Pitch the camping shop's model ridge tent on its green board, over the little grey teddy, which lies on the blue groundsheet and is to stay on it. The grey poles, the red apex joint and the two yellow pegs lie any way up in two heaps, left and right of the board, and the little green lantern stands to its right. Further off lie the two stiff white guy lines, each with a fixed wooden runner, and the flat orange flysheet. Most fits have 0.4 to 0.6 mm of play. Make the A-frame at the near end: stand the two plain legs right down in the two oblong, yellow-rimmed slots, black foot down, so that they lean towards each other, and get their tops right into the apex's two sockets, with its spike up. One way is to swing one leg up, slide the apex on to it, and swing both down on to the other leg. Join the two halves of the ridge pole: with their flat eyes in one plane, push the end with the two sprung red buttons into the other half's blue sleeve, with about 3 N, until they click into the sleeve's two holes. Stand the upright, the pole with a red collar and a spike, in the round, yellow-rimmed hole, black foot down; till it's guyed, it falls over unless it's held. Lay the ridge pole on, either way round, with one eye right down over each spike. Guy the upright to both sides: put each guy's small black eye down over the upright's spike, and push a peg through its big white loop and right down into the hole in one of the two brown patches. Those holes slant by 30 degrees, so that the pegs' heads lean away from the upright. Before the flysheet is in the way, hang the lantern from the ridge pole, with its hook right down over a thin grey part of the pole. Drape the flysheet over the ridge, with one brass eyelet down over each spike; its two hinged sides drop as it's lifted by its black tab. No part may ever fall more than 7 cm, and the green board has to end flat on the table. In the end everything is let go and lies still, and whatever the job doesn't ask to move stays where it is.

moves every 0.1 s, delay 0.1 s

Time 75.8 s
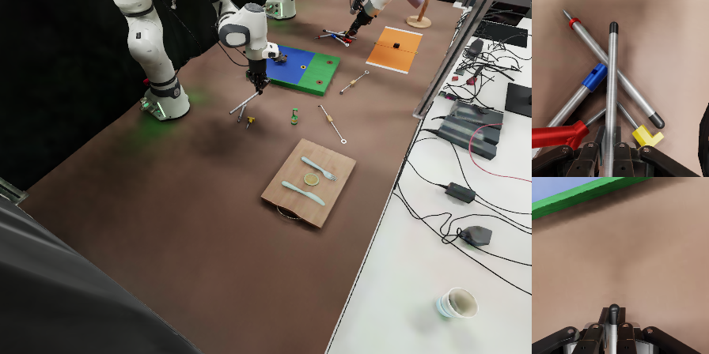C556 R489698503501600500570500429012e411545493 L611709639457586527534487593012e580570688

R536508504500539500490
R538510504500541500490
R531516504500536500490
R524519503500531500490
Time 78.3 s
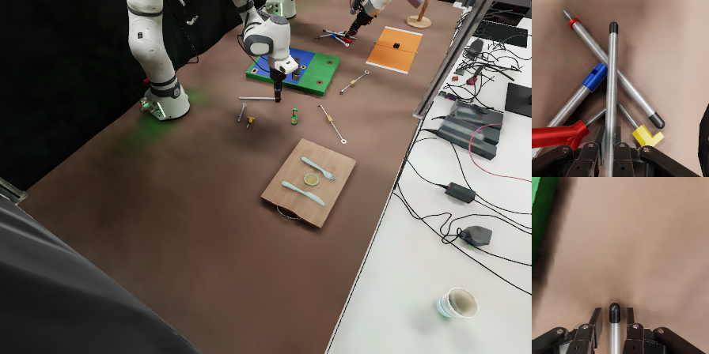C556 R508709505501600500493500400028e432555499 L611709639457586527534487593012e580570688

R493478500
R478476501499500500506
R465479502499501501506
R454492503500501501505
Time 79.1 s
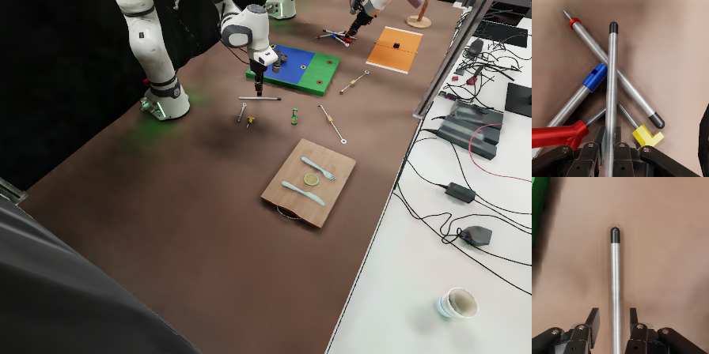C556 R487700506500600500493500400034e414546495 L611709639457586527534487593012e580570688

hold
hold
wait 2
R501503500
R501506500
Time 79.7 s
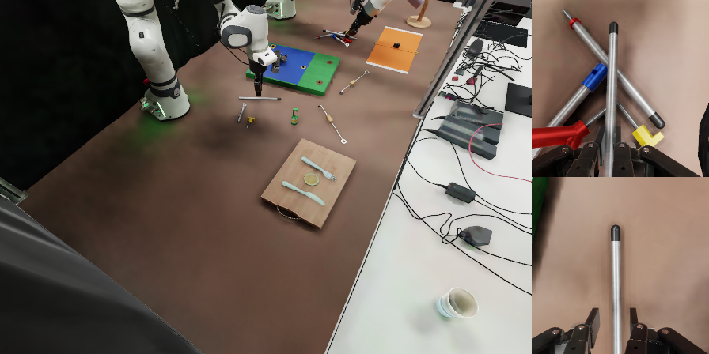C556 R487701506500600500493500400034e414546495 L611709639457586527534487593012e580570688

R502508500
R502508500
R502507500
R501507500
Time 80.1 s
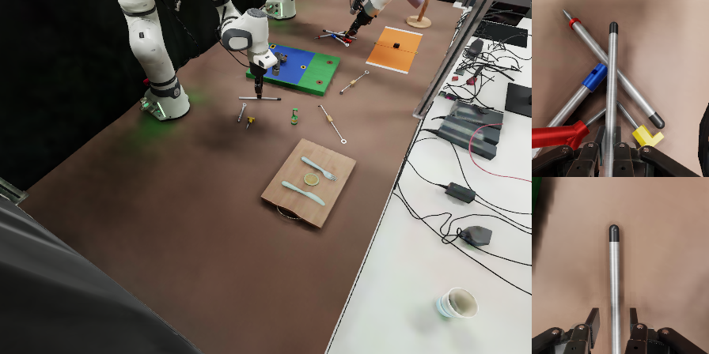C556 R487704506500600500492500400034e417547496 L611709639457586527534487593012e580570688

R501507500
R502507500
R502506500
R501506500
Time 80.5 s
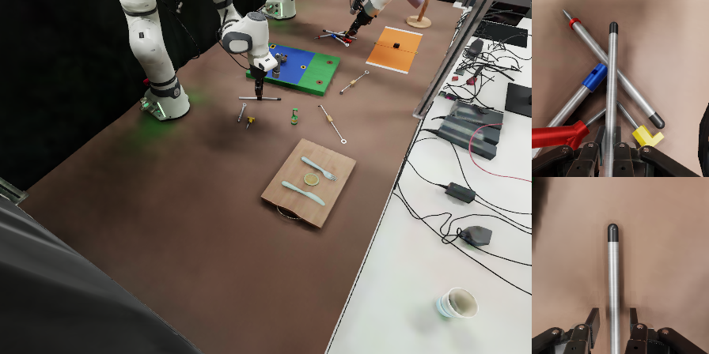C556 R487707506500600500492500400034e420548497 L611709639457586527534487593012e580570688

R501507500
R501507500
R501507500
R501506501
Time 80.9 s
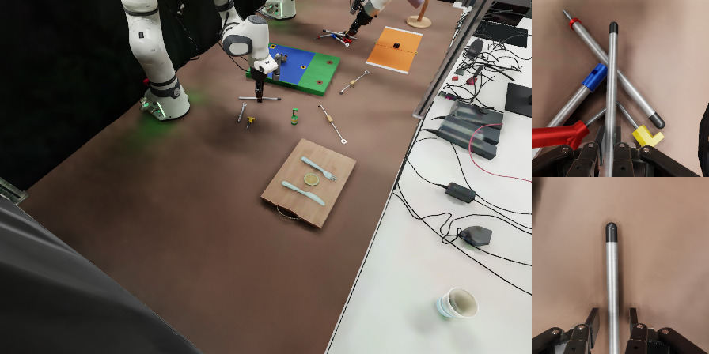C556 R487710506500600500492500400034e423550498 L611709639457586527534487593012e580570688

R501503501500499500465
R500502500500499500465
R500503500500499500468
R499503501500500500479
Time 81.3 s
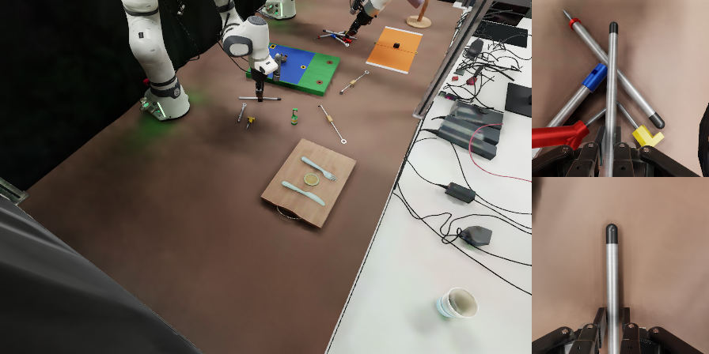C556 R488710505500600500493500400016e423550498 L611709639457586527534487593012e580570688

R498500501500500500488
R499500501500500500488
R499500501500500500488
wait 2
R499497501 L500496500
R499493500 L500492500
R500482499 L500482500
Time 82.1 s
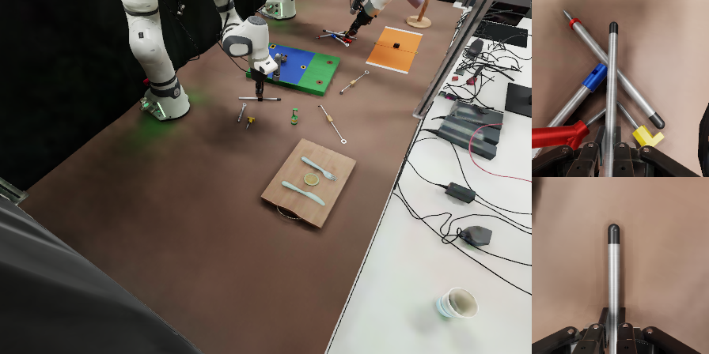C556 R488710506500600500493500400012e422549498 L611708639457586527534487593012e579569688

R501474498 L500475500
R500468501503504501490 L496469499503493499490e490486512
R499466504506507502490 L492468498505486498490e488485511
R498464516515515504490 L481468495510475497490
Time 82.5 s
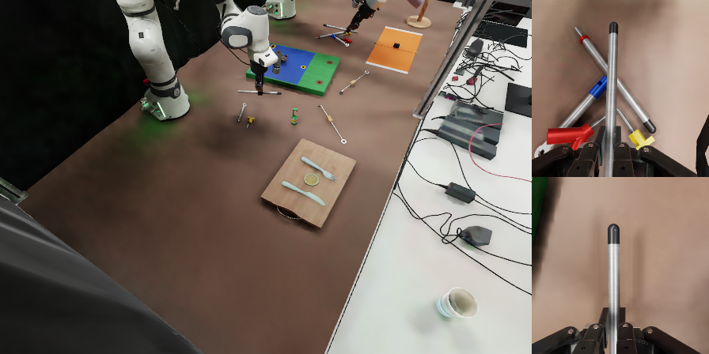C556 R488699506500600502489502401012e413546495 L610698638456586527526484595012e575565690

R497462525522522506490 L471469491514465495490
R496465538528526510490 L459472485517462495490
R496469542528528513490 L455475483517461495490
R497474548529527517490 L451478482518461497490
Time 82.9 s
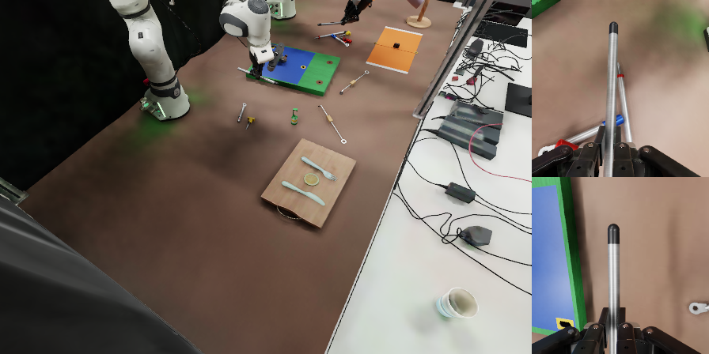C556 R486685518495594535453529416012e403543491 L597686633449584520475463590012e566558692

R497476551529527520490 L450479482519461497490
R497481550529524523490 L448481481520462499490
R498485547527522523490 L447481480520462499490
R498490544526519526490 L448483481520464500490
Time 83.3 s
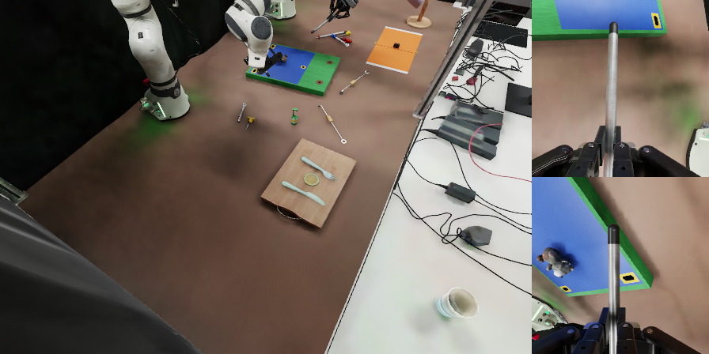C556 R483676539490569572417534456012e407544491 L576677625441580512432443546012e555552692

R498492542526517527490 L450485481520466500490
R499498535525513528490 L447486480522465502490
R500504528524511527490 L445486479523463503490
R502506517517506519490 L444487479524464503490
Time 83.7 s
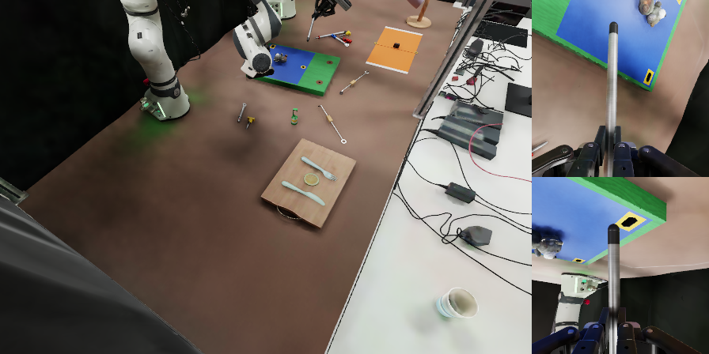C556 R481674555488533594401504486012e423550494 L553671616435576504424436485012e545548694

R503506509511503511490 L445488480525464504490
R504499503504501504490 L446489480525465505490
R503495501 L448491480525466506490
R503497500 L449492481526467507490
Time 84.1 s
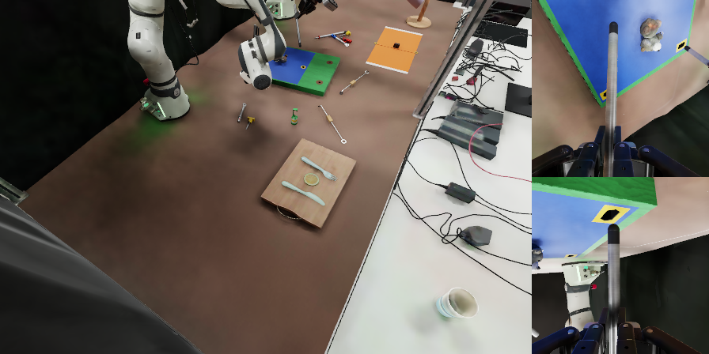C556 R481677558488519598401490490012e436557495 L530666607429570496453449428012e536546695

R502497500 L450493482527468508490
R501498500 L454497484528468508490
R501498500 L457498485529469509490
R501498500 L464503488528471510490
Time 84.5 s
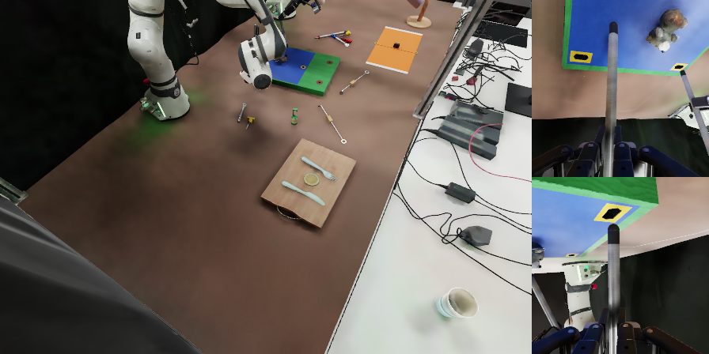C556 R481676558488519598401490490012e435557495 L509663600424564489501484401012e531545696

L472506491526473510490
L485508495519481507490
L491507498512488504490
L498502498506494502490
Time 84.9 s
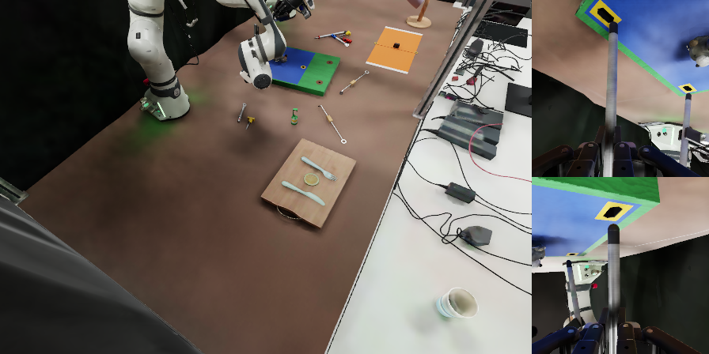C556 R481676558489519598401491490012e435557495 L499665597421559484534519408012e530545694

hold
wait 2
R501502501 L499502502
R501503503501500501490 L498503503
R501506502 L499505503
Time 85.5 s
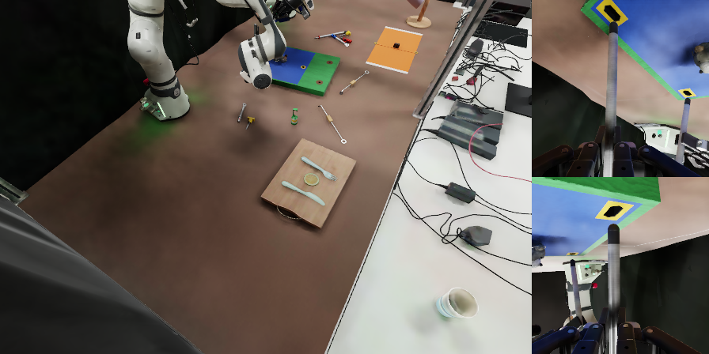C556 R481676559489518598401491490012e435557495 L498666597421558483536523410012e531546694

R501509500 L500506502
R501509498 L501508502
R500507499 L501508502
R500507499 L501507502
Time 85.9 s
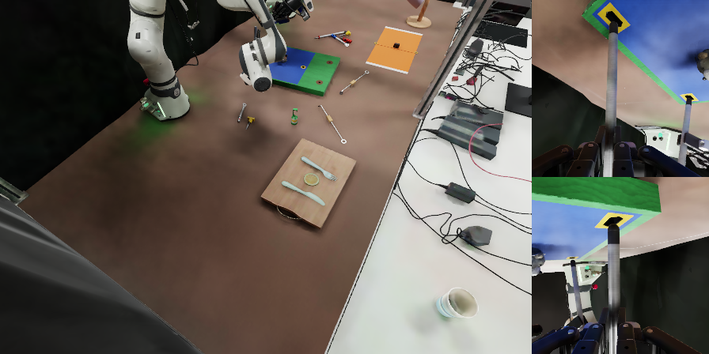C556 R481679559489518598401490490012e438559496 L498669598421559483536523410012e532546693

R500508499 L501506502
R501509498 L501507502
R500509499 L501508502
R500508499 L501508501
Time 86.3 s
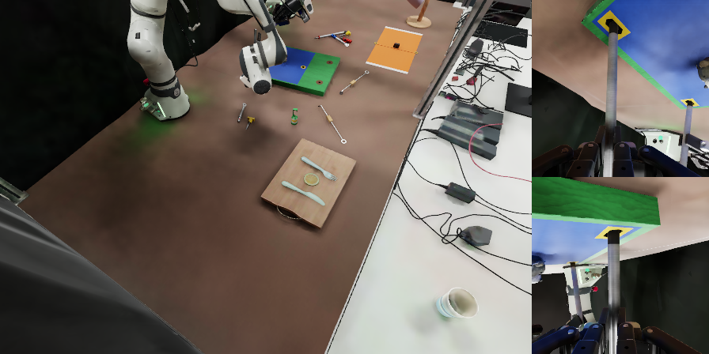C556 R481682558489518598401490490012e440560496 L499671599421559483536523410012e533546692

R500508499 L501507502
R500507499 L501506502
R500505499 L501505502
R500502500 L501505501
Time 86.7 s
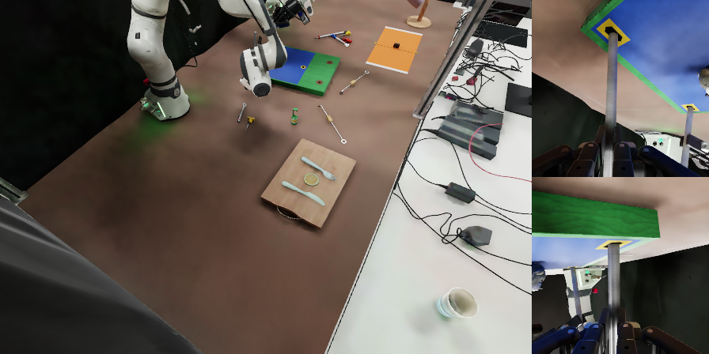C556 R481684558489518598401490490012e442562496 L499674600421559483536523410012e535547690

L501503500
hold
hold
hold
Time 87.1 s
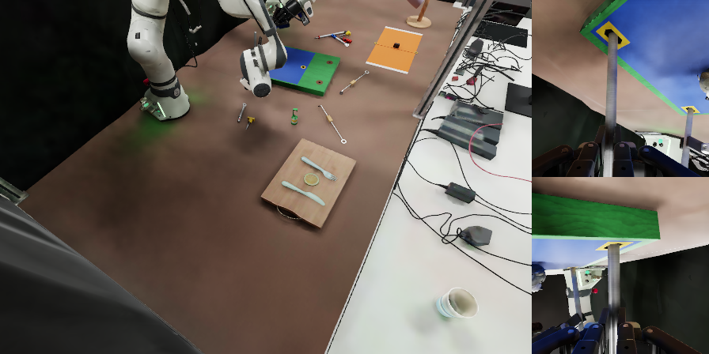C556 R481684558489518598401490490012e442562496 L499675600421558483536523410012e536547690

L500502498501500499490
L498503495504500498490
L495505489510501495490
L493508485514501493490
L493509484515501493490
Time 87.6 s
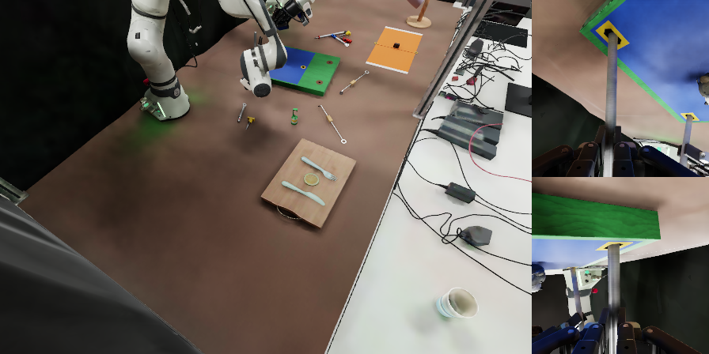C556 R481684558489518598401490490012e442562496 L498676597423563488538530412012e537548687

L495509485514500494490
L497507490511500495490
L498505493507500496490
L499502497503500498490
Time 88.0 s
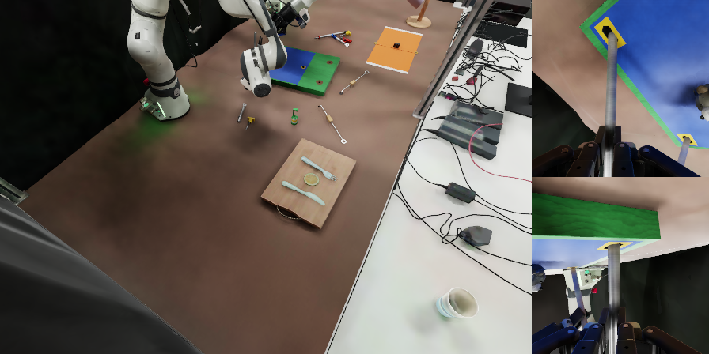C556 R481684558489518598401490490012e442562496 L495679592428570500540542418012e541552680

hold
hold
hold
L501500500500500500516
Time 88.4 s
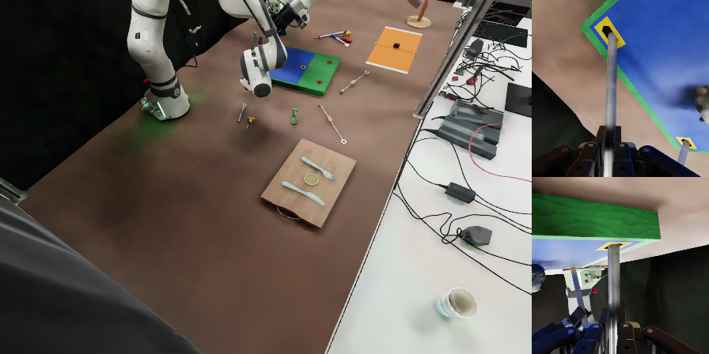C556 R481684558489518598401490490012e442562496 L495680591429571501541542419012e541552679

L501500500500500500516
L501500500500500500516
L499500501501500500507
hold
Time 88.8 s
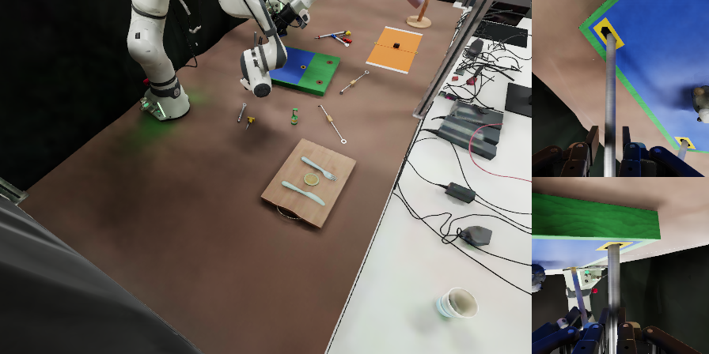C556 R481684558489518598401490490012e442562496 L496680591429571501541542419028e541552679

hold
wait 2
L503497500
L505494500
L513487500499501500500
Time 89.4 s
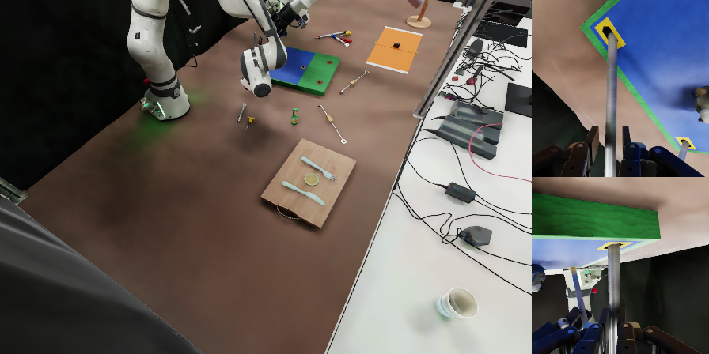C556 R481684558489518598401490490012e442562496 L496679591429571502541543419028e541552680

L518483501
L532480505493506496500
L542480510487511493500
L552486518482515490500
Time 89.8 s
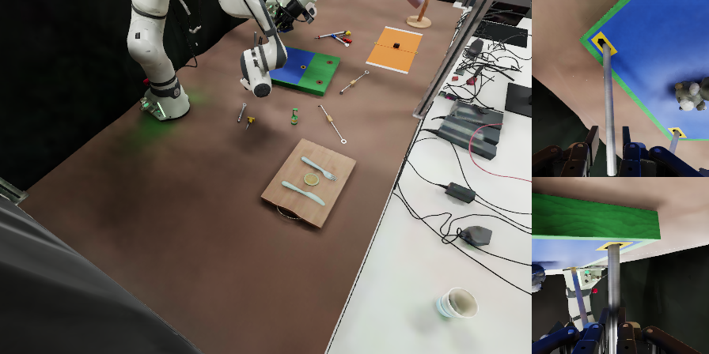C556 R481684558489518598401490490012e442562496 L506673591432573500537535414028e539550685

L556495523480518489500
L559505527480519489500
L559508527481520488500
L561511529482520487500
